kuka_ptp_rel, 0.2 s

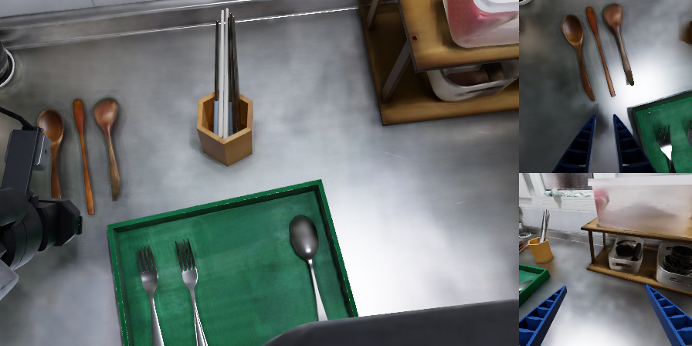R joints 22 -11 -61 -110 73 -81 15, 246 -409 204, 90 37 -25, 38 -93 -1, 101. L joints -16 72 -25 -127 49 70 49, 358 287 105, 40 -4 -91, -16 -99 -3, 21. Camera 140 28 841, 31 -4 -95, -12 -99 0

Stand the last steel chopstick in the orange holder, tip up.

L: PTP_REL {A1 2.38, A2 3.17, A3 3.94, A4 -1.33, A5 8.50, A6 3.37, A7 4.98}
L: GRIP(22.5)
